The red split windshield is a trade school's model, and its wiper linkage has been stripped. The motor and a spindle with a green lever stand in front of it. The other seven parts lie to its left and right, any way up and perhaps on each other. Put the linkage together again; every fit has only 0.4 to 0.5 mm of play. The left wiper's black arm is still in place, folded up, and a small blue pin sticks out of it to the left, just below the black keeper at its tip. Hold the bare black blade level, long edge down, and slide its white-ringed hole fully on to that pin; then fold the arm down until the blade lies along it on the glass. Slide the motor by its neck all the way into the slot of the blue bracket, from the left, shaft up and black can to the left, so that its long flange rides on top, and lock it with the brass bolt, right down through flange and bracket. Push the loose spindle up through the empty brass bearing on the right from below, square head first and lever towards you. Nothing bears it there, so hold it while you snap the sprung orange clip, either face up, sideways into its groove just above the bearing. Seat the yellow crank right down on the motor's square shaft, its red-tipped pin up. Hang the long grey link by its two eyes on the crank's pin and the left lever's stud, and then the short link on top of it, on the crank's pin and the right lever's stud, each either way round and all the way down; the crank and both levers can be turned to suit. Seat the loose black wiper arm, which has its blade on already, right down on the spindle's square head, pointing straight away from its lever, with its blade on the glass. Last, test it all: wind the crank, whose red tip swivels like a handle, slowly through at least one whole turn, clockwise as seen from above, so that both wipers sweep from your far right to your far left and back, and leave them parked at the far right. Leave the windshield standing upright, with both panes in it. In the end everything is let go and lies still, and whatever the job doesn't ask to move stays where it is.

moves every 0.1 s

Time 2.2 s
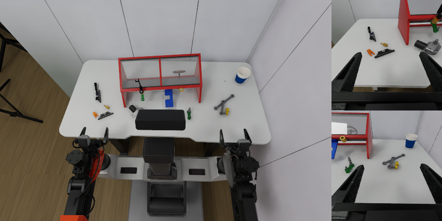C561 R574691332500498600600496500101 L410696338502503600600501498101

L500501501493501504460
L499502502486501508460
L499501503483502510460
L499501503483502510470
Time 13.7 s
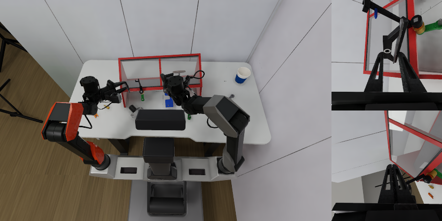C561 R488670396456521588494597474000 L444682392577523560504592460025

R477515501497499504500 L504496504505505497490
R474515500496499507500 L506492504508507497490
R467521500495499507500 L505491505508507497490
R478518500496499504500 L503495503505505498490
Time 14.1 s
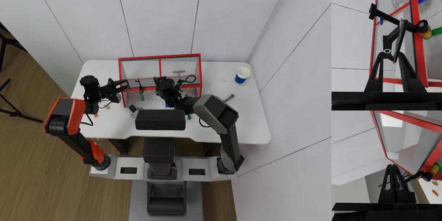C561 R479677397454522586487594469000 L447679394582515555505595468025

R481513499498499504500 L502495502505504498490
R483510498498500505500 L503495501505505498490
R482511497497499504500 L502497501505504498490
R484513498497499502500 L501497501504503499490
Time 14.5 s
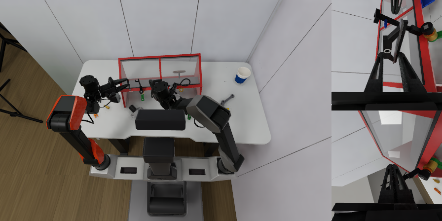C561 R473681397453522585482592466000 L448678394586509551506596474025

R488508499498500502500 L501498500503503499490
R490507498499500502500 L501497500503503499490
R491506499499499502500 L501498501502502499490
R492505499 L501499500502502499490
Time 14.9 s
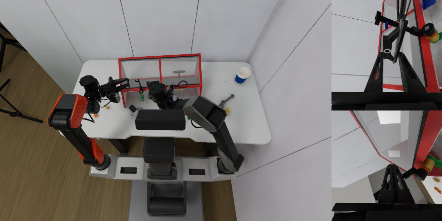C561 R470684397452523585480591464000 L448677394588506548506597477025

R494502499500500502500 L500498500
R496500499 L502497498505505500490
R498500499 L504495496509509499490
L503496498509508499490
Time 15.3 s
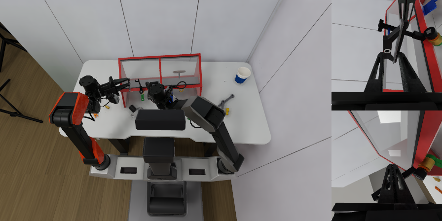C561 R469684396452522585479591464000 L450676393591501540505599485025

L500500500504503499490
hold
hold
hold
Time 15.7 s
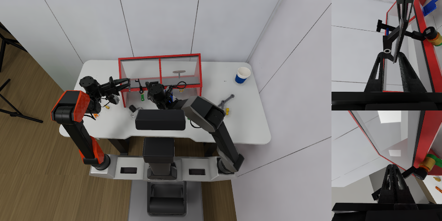C561 R469684396452522585478591464000 L450676393592500539506599487025

hold
R494499499 L501499500
R490499498 L503499500
R488499497 L504500501
R492500498 L504500500
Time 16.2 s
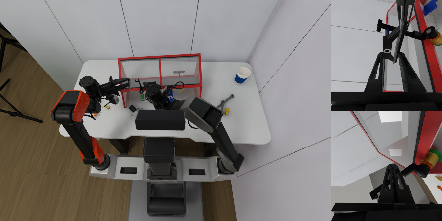C561 R466684396452522585478591464000 L450676393592500539506599487025

R493500499 L505500500
R493500499499499500500 L505500500500501501490
R493500499 L505500500
R494500499 L506500500
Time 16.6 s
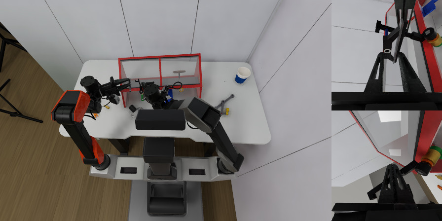C561 R463684395451522584478590464000 L451676393592500539505599486025

R493500499 L506499500
R495500499 L505499500
R498500500 L503499500
L503499500
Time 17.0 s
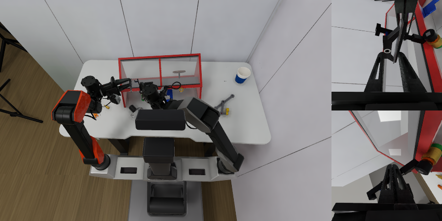C561 R462684395451522584478590463000 L452676393592500539505599486025

L503499500
L502500500
hold
hold
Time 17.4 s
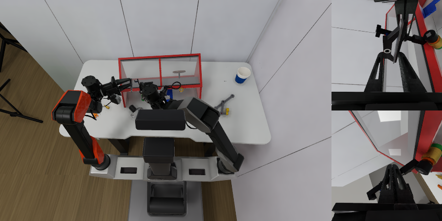C561 R462684395451522584478590463000 L452676393592500538505599487025

hold
L501500501
L502500501
L503500501
L503500501
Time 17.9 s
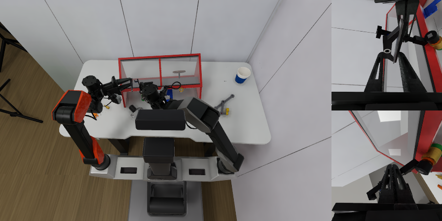C561 R462684395451522584478590463000 L453676393592500539505599487025

L503501501500501500490
L503501501
L504501501
L505500501
